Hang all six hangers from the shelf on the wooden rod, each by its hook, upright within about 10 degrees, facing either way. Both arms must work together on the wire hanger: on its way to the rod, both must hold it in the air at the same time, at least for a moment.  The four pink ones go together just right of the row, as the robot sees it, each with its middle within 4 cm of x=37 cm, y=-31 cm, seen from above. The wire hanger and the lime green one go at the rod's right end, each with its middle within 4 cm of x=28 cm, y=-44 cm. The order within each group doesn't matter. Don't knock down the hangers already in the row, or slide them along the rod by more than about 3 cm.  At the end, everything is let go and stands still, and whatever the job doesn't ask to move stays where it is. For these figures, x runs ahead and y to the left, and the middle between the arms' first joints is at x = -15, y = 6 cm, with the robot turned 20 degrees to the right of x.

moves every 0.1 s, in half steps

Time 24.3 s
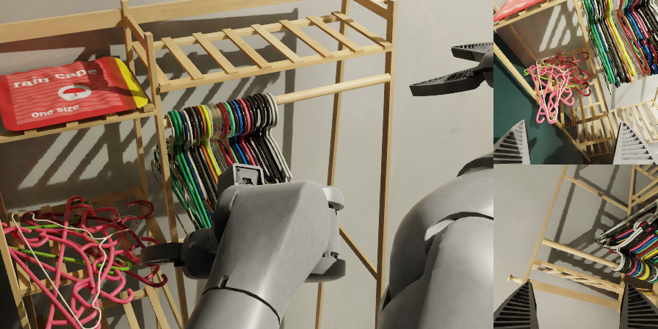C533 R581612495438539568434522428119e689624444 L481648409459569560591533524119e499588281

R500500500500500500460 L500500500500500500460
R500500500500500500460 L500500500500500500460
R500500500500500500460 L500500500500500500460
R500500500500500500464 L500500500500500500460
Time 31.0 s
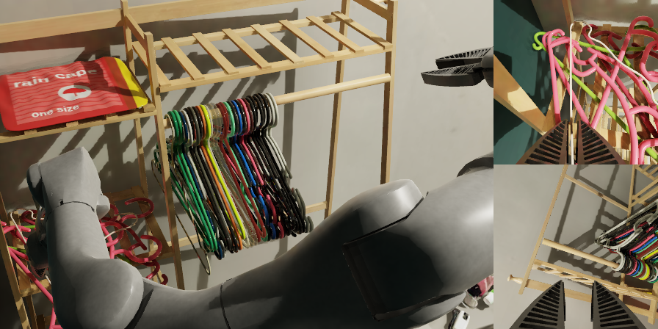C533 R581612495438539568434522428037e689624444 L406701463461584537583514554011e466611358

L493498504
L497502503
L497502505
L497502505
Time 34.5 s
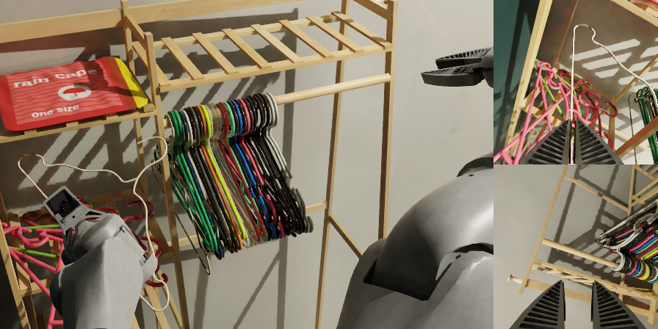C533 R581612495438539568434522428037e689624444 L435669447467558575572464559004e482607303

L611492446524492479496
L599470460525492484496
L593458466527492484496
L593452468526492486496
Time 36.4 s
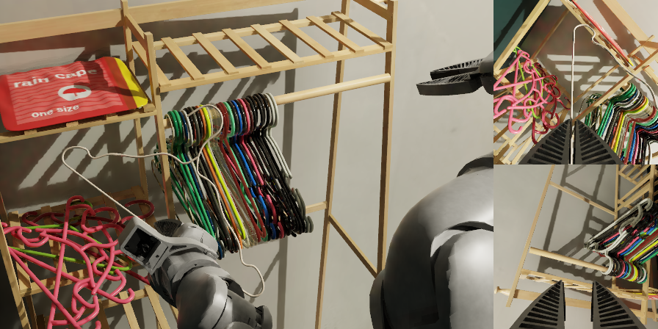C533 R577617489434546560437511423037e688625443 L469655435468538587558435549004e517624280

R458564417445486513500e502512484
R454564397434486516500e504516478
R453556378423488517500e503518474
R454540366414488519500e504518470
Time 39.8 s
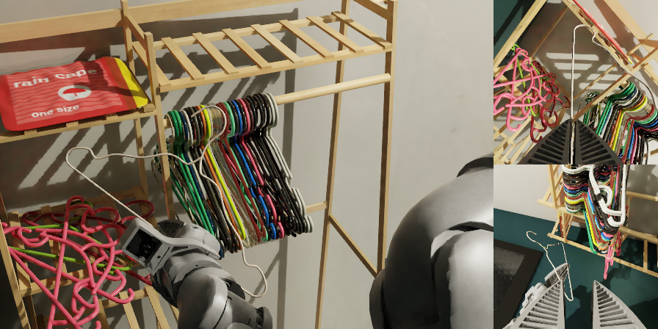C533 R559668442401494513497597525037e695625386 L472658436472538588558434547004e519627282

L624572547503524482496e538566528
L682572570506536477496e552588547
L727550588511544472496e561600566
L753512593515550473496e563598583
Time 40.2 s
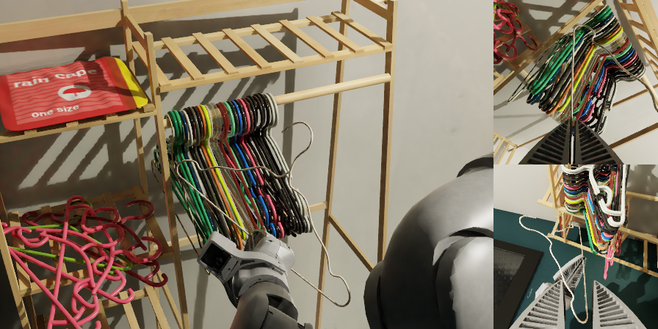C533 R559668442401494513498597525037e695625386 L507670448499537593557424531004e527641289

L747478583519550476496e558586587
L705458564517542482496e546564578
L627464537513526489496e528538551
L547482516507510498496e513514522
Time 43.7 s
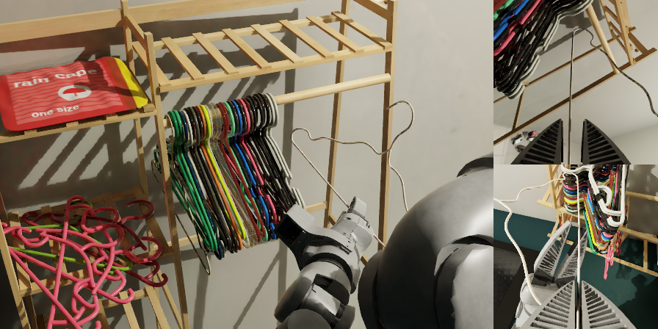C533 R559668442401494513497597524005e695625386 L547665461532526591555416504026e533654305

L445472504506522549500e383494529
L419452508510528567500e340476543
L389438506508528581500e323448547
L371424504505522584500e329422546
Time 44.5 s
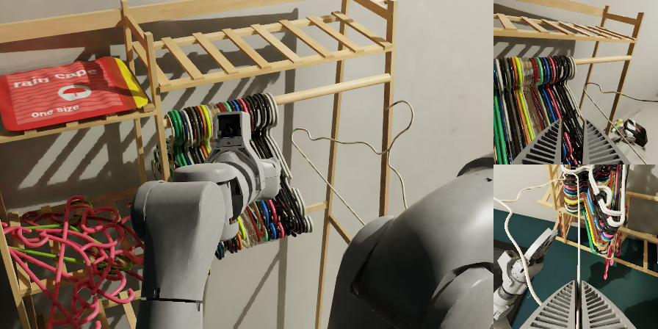C533 R559668442401494513497597524005e695625386 L506642462520546586598487484026e486634316

L497494497
hold
hold
hold
hold
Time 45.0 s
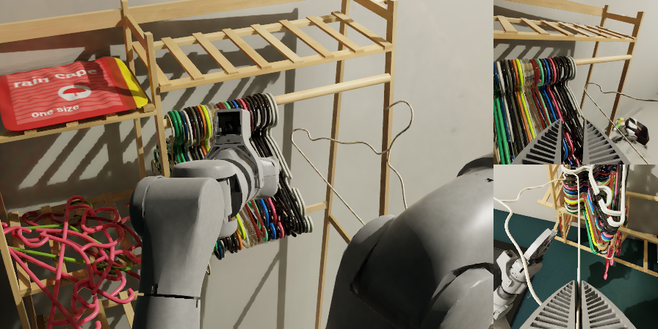C533 R559668442401494513497597524005e695625386 L506641461520547586598488484026e485633317

hold
L495502503e497498503
L474510512497496497500e491496510
L444522525493488494500e485494519
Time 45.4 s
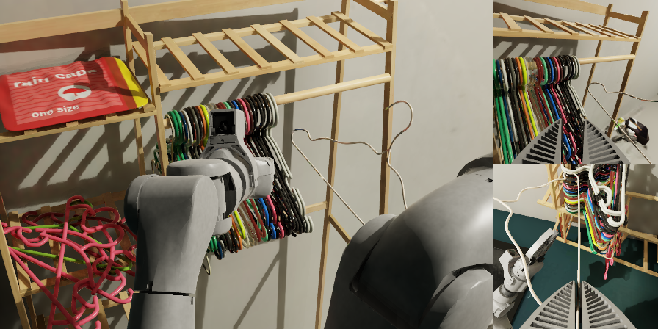C533 R559668442401494513497597524005e695625386 L503643463519548586598486486026e484633318

L417532534492484492500e481490526
L395542539490480491500e477488531
L372554541486474490500e474484537
L354566536484470490500e471480540
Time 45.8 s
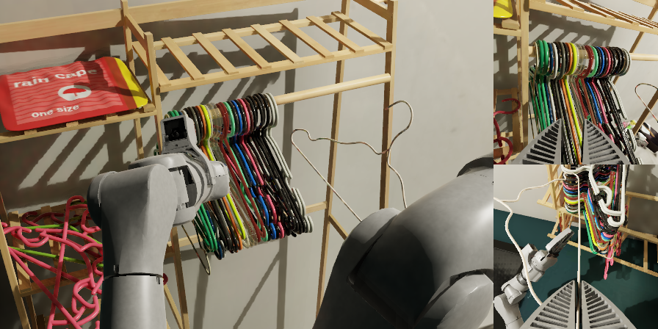C533 R559668442401494513497597524005e695625386 L482654470510555583597478503026e480630325

L344576528482468491500e471476540
L333588514479466493500e471472542
L324592500477464494500e471468542
L323596481476464496500e471466540
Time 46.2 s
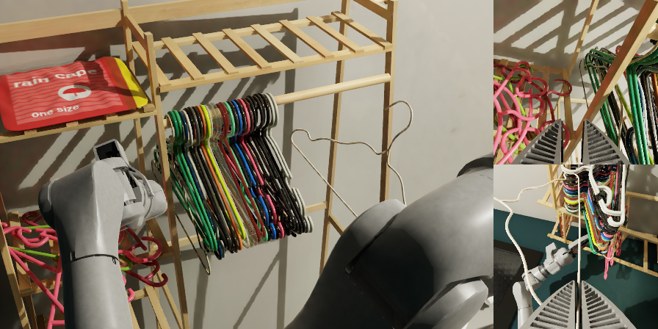C533 R559668442401494513497597524005e695625386 L451674471496568573592474529026e474625333

L328590463476464498500e474466537
L338584448475464500500e477466533
L353570439477466500500e480468530
L372558436481470501500e483472525
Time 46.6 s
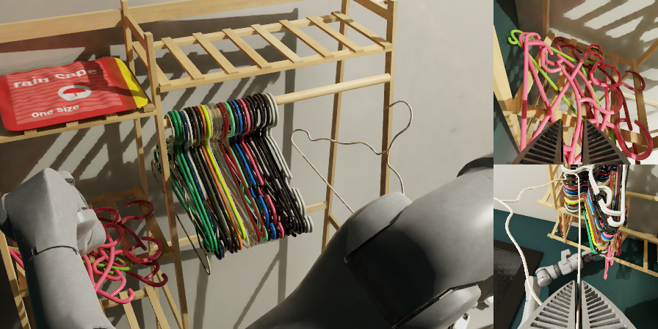C533 R559668442401494513497597524005e695625386 L421691459481580557582480554026e470619339

L396544440483476502500e487476519
L422532451487482503500e490482514
L452516469493488502500e494488509
L478506488498494501500e497496503
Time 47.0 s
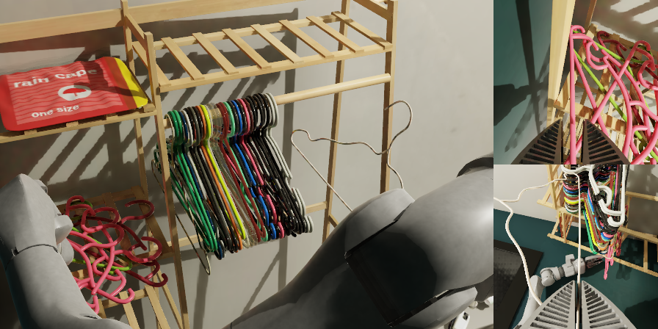C533 R559668442401494513497597524005e695625386 L409697451475584548575486564026e468615341

L494500498
hold
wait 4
R504524534502502494496e498512516
R512574627509508480496e494538563
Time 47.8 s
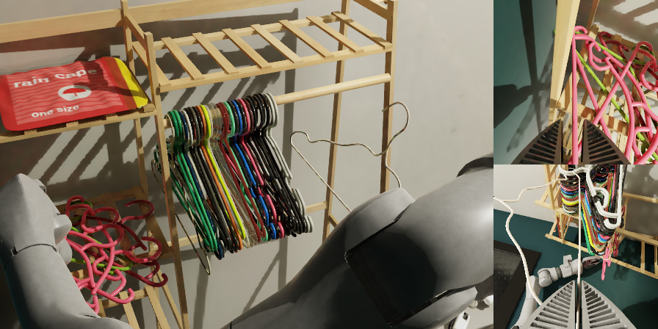C533 R560673448401498514501597526005e695627390 L408697451474584548575486565026e468615341

R530604752520518464496e486558618
R543576834527528461496e476556649
R527526714518518480496e484532595
R529490691516518486496e483518582
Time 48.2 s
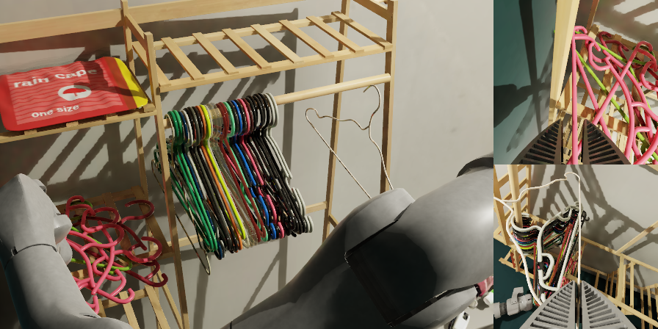C533 R566685494405514528524590536005e692635409 L408697451474584548575486565026e468615342

R534484678512518487496e483512572
R519478610508510494496e490506545
R502494525
R503500505
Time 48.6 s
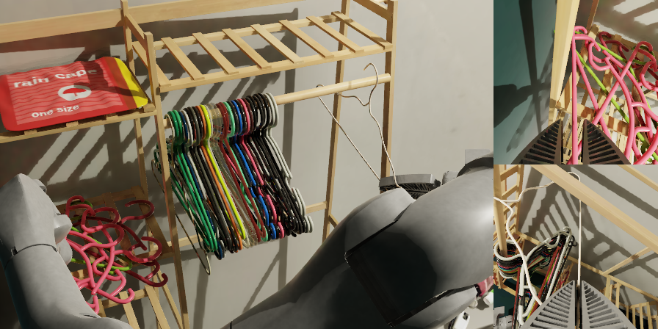C533 R570683516408517536532587539005e690636418 L408697451474584548575486565026e468615342

hold
hold
hold
hold
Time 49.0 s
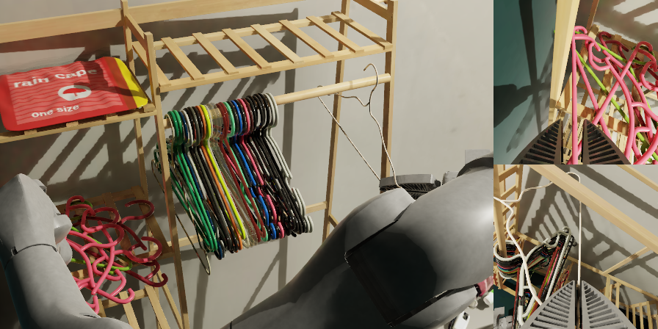C533 R570683516408518536532587538005e690636419 L408697451474584548575486565026e468615342

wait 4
R496504501498502499496 L499508504500500500496
R493508504494502498496 L496514507
R489506501 L494514509
R488506497496498499496 L494510509
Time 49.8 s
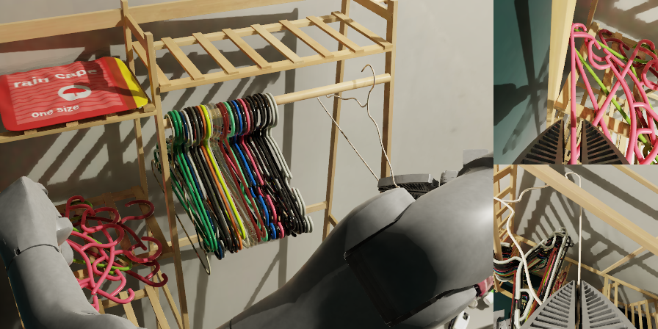C533 R569685517409520536533588535005e689637419 L408699453475584548575485565023e468615343

R492506498494500498496 L494510507499502502500e494488509
R495506497494500498496 L494510507e494486507
R495502495 L487500503
R497502497496500499496 L491502504
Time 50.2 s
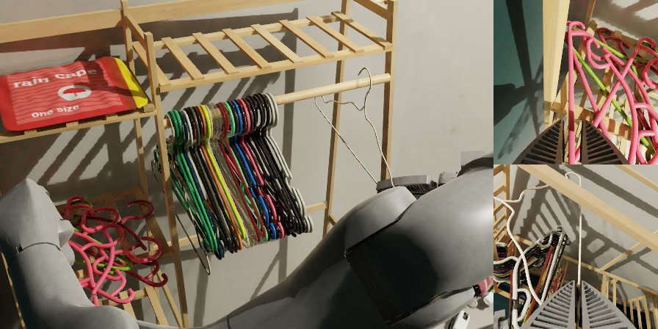C533 R569686517409522536534588533005e689637420 L408701454475584548576486564023e467614345

R497502497 L493506502
R497502495498498499496 L495506503
R498504493497498497496 L495506503
R499506496 L493506502
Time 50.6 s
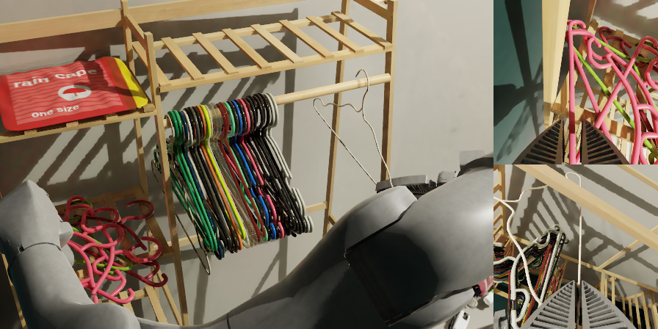C533 R569687517409524535535589531005e690636420 L407703455475584548575486564023e467614346

R498504493 L495504503
R498504493 L495502503
R500506494496500499496 L496504501
R500508492 L496504501
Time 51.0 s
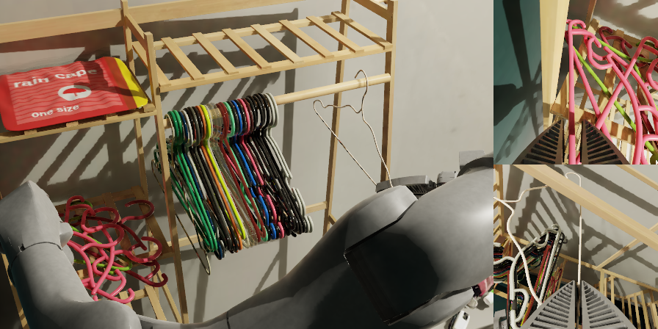C533 R569687516410525535536589529005e690636420 L407703455475584548575486564023e467614347

R500506492 L496504501
R500506494 L496504501
R500506494498500499496 L496504501
R500508494 L496506501
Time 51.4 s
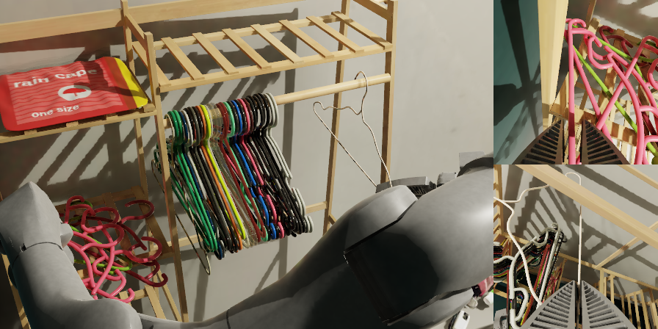C533 R569688516410525535536589529005e690636420 L407704456475584548575486564023e467614347

R500508494496500499496 L496504501e497490505
R500508494 L496504501e497490505
R500508492 L489498501
R500508494496500499496 L492500500
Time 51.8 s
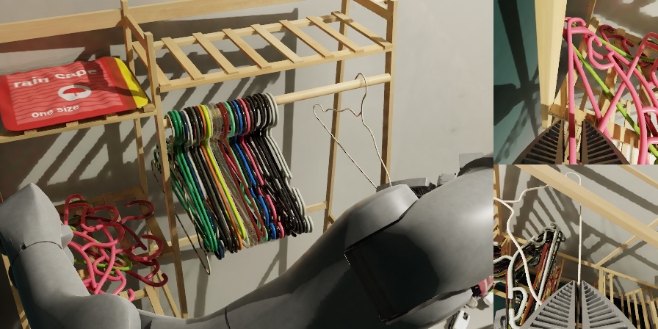C533 R569688516410526535536589528005e690636420 L406705457475584548575486564023e467613348

R500506494 L494502498
R500504494 L496500499
R499502496
hold
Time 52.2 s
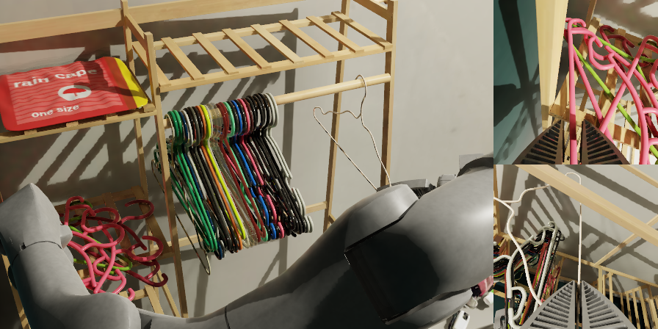C533 R569689515410526535536589527005e690636420 L406705457475584548575486564023e467613348

hold
hold
hold
hold
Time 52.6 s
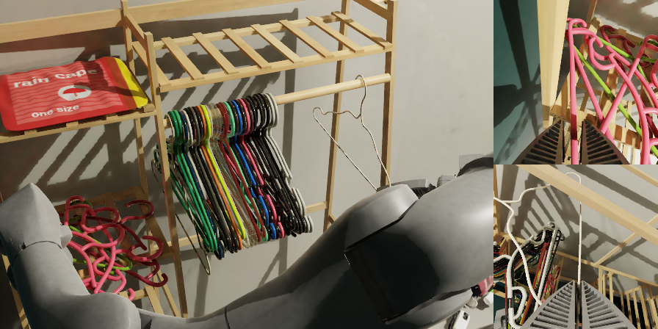C533 R569689515410526534536589527005e690636420 L406705456474584548576486564023e467613348

R501502498500500500534 L500500500500500500477
R501502498500500500534 L500500500500500500477
R500500500500500500523 L500500500500500500492
L500500500500500500493
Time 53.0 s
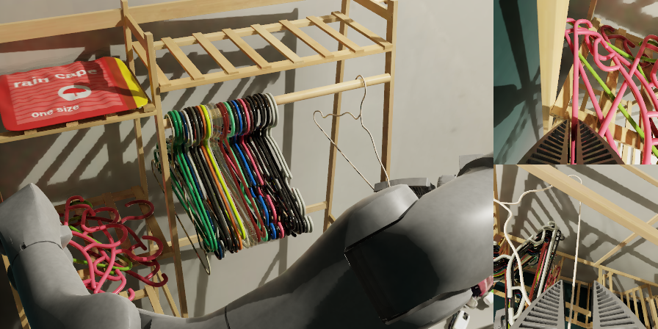C533 R569689515410526534536589527037e690636420 L406705456474584548576486564008e467613348

L500500500500500500493
hold
hold
hold
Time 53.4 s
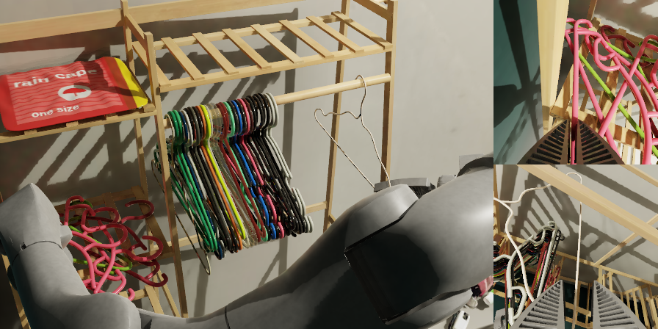C533 R569689515410526534536589527037e690635420 L406705456474584548576486564008e467613348

hold
R524484502 L500484500
R548470506 L500468500
R545468485501496502500 L520462495509500498493
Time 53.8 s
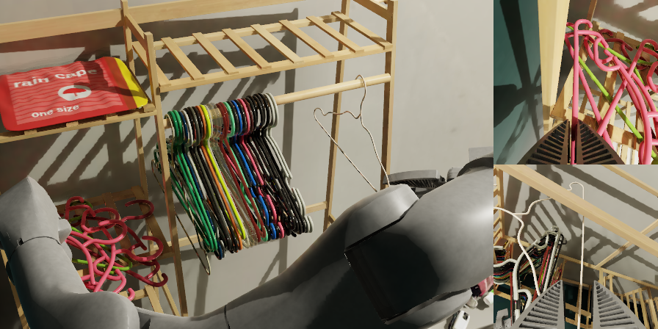C533 R574684516410525534536589527037e693632419 L406701457474583550575485564008e467613346

R533474461505492505500 L538464489517500498493
R530468442509488506500 L557474471521500499493
R530460433510488509500 L571472465525500498493
R523454419512486509500 L583474458528500497493
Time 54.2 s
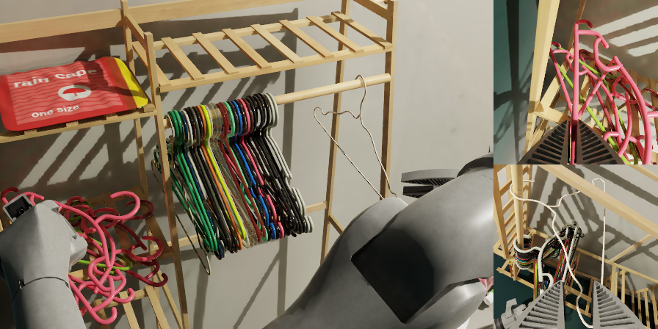C533 R579677506406518529528589535037e696628414 L415691455474573563575474561008e470614330

R518450414512486509500 L594476456528500495493
R506446413512488511500 L600482456528502495493
R498446413512488511500 L606486457529502493493
R489444416512488509500 L609488456529502493493
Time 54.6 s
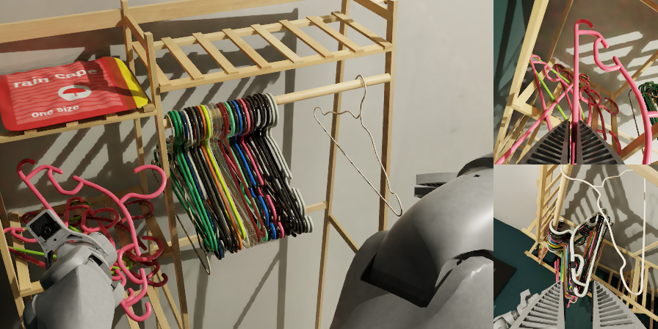C533 R580664486402507520516588546037e699622403 L432678449475553581575458551008e483613305

R482444419512488509500 L608486458529500493493
R474442419512488509500 L606478459531500492493
R469440422512490509500 L598466464534500490493
R466440423510490509500 L592460466535498493493
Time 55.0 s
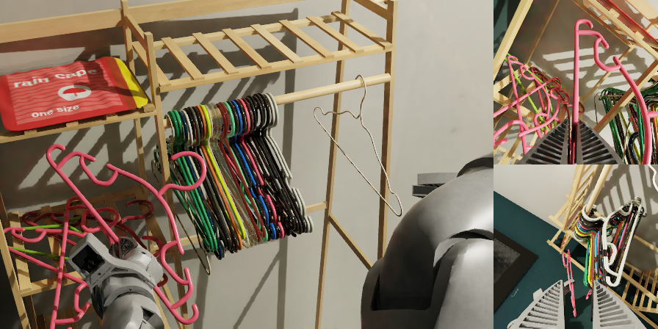C533 R574651469401499512506585553037e701619395 L452670443477533592574445538007e499620290

R462440424510490509500 L587452467534498495493
R464448433509492506500 L576456470531498493493
R468456442507494506500 L565464473526498494493
R483478469 L535482484516498496493
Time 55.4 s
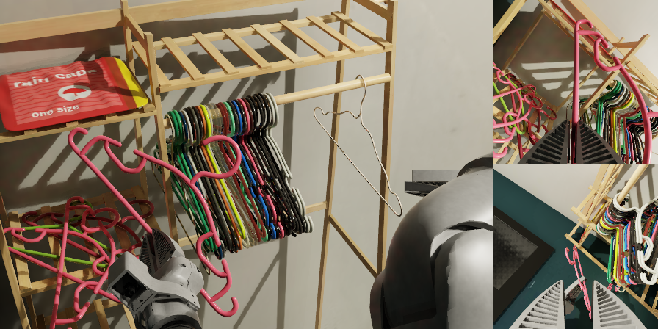C533 R567642457400494506499582557037e701616391 L466662439477515596573437527007e514625282

R496494493 L510496492
hold
hold
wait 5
L513502507501502498493e497502503
